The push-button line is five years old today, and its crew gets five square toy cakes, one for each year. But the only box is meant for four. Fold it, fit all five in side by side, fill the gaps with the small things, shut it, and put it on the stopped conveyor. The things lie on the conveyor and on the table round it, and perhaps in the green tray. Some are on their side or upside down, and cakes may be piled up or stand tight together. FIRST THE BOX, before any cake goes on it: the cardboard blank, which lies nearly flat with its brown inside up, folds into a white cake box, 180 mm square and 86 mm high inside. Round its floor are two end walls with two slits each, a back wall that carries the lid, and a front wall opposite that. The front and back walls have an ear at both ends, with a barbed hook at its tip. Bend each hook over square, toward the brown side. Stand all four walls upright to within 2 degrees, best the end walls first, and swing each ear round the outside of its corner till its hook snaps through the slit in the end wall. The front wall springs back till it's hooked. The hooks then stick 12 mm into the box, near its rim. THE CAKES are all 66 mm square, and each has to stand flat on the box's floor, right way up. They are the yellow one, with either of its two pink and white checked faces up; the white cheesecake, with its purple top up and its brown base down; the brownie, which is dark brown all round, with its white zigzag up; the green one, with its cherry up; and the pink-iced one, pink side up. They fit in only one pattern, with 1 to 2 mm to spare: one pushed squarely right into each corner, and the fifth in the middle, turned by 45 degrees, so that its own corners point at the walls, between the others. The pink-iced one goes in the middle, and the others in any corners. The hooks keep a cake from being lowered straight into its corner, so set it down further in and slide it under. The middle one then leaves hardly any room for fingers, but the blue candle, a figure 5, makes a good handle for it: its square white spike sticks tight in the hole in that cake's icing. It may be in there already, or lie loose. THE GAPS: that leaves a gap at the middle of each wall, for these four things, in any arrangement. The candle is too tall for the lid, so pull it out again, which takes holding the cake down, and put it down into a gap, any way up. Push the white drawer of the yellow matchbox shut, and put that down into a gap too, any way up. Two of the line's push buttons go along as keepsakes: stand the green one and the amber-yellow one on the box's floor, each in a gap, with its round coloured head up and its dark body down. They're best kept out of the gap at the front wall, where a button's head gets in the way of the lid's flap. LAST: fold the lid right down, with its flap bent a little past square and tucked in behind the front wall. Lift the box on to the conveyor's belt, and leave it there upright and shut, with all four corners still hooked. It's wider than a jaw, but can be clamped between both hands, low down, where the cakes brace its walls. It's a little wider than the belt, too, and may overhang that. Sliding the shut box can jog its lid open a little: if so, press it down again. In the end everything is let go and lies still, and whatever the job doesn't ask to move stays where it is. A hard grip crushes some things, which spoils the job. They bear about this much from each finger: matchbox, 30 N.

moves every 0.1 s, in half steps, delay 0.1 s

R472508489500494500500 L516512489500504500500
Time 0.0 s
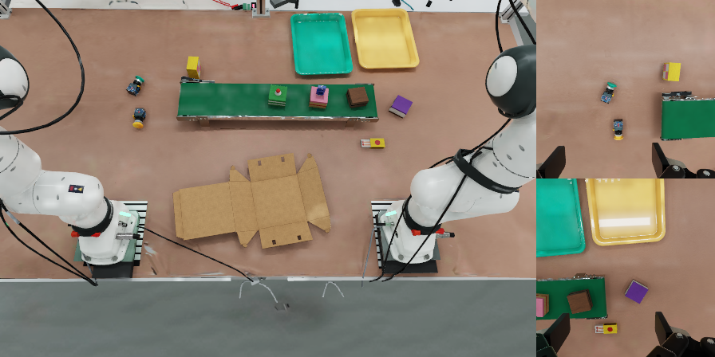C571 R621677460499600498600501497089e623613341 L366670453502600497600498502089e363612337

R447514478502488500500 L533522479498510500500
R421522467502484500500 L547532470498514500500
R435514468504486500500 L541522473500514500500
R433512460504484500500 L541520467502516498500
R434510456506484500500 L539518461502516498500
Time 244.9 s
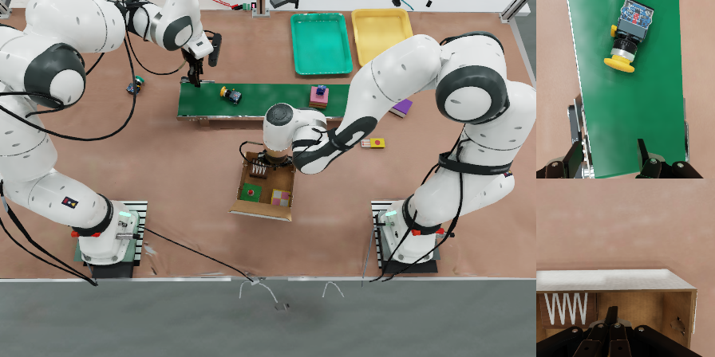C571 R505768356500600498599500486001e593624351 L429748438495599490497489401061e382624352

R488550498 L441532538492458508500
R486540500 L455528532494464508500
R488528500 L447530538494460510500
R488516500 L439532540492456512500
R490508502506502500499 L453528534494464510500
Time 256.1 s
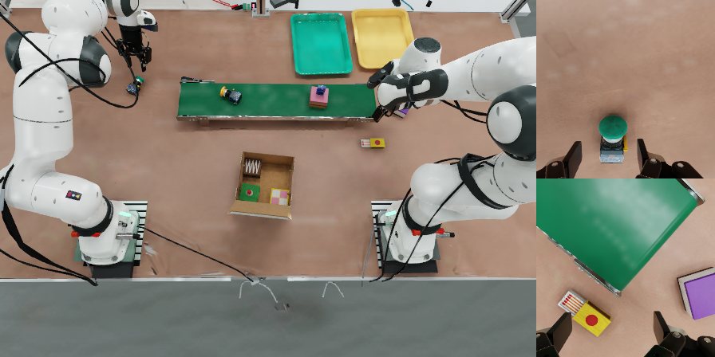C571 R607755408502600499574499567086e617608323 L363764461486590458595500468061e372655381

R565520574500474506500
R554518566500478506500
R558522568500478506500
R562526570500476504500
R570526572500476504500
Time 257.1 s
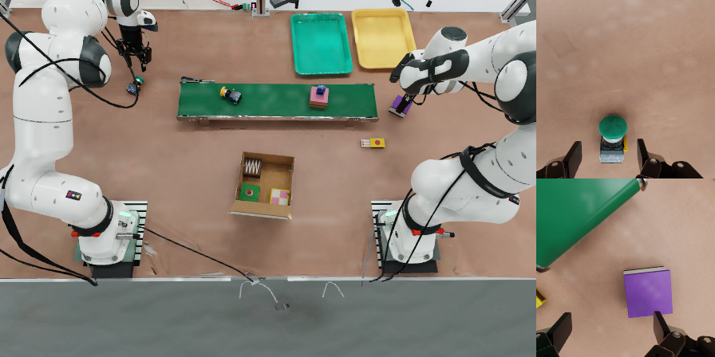C571 R629759421501600499560500580086e626611337 L363764461486590458595500468061e372655381

R534520547502486504500
R531518543502486504500
R527518541502488502500
R525518539502488502500
R525518537502488502500
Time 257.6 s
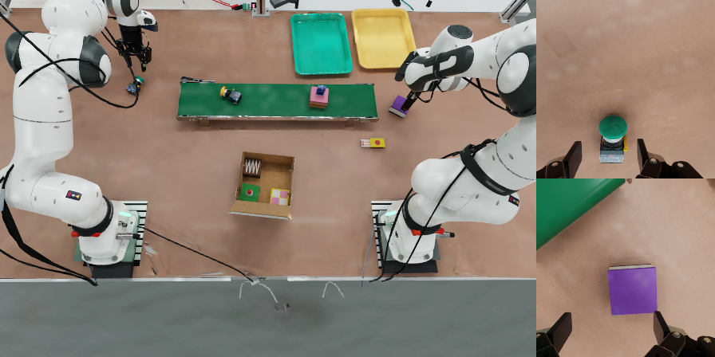C571 R633760424501600499557500582086e629613340 L363764461486590458595500468061e372655381

R525518537502488502500
R523516535500490502500
R519516533500490504500
R513514530500492504500
R511514526500492502500
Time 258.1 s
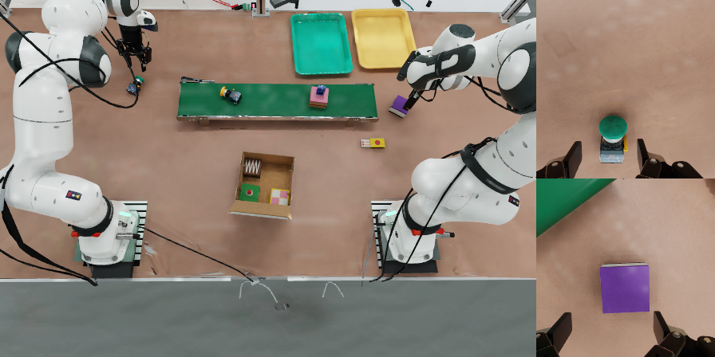C571 R635761426501600499555500584086e630613342 L363764461486590458595500468061e372655381

R509514524500492502500
R509512524500492502500
R509512522500494502500
R505510516
R504506508
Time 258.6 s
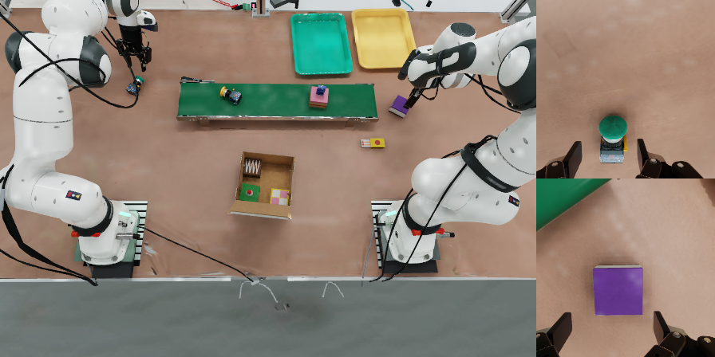C571 R637762428500600499552501585086e631614344 L363764461486590458595500468061e372655381

R500502502
hold
R498494498
R498494498
R498494498
R498494498
R498494498
R498494498
R498494498
R498496496
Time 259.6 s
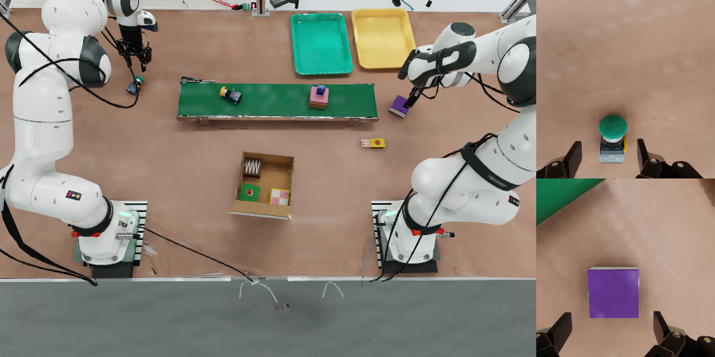C571 R637763429500600499552501585086e632615346 L363764461486590458595500468061e372655381

R498498496
R498500494
R498500494
R498500494
R498500494
R498500496
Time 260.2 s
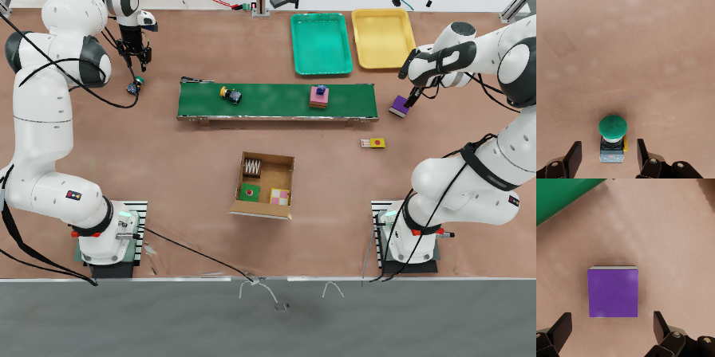C571 R637763429500600499552501586086e632615345 L363764461486590458595500468061e372655381

hold
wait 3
R500520500 L496508490500508500500
R500540500 L495516480500514500500
R500558500 L493530474500516500500
R500572502 L495540472502518500500
